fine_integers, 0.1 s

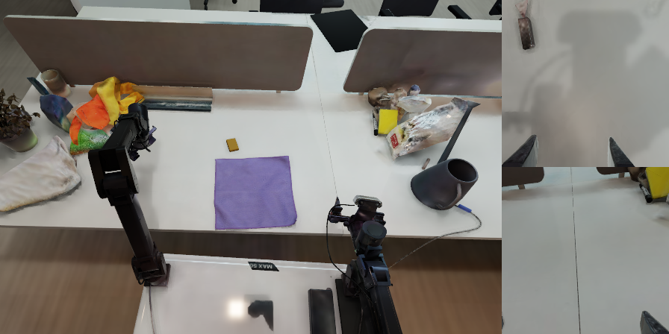R 240 -307 110, 96 -3 -29, -6 -99 -8, 88. L 431 463 73, 19 38 -91, 88 -48 -2, 45. Camera -151 32 926, 53 0 -85, 4 -100 2
23960,-30652,11006,-24978,1518,-18508,8817,43086,46296,7305,-24599,-14530,-5308,4528

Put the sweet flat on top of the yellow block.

23962,-30660,11019,-24976,1523,-18516,8817,42457,49738,6878,-24188,-15287,-4979,4444
